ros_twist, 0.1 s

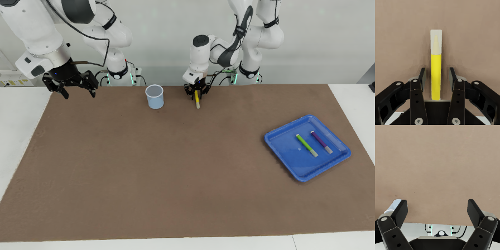R 535 -370 331, -7 2 -100, 4 -100 -2, 88. L 255 60 17, 0 0 -100, 7 -100 0, 43. Camera 1051 -32 875, -58 3 -81, 4 100 2

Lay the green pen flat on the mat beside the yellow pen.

right_twist: {linear: {x: 0.000, y: 0.000, z: 0.000}, angular: {x: 0.00, y: 0.00, z: 0.00}}
right_gripper: {position: 0.088}
left_twist: {linear: {x: 0.058, y: 0.094, z: 0.142}, angular: {x: 0.01, y: 0.00, z: 0.03}}
left_gripper: {position: 0.042}
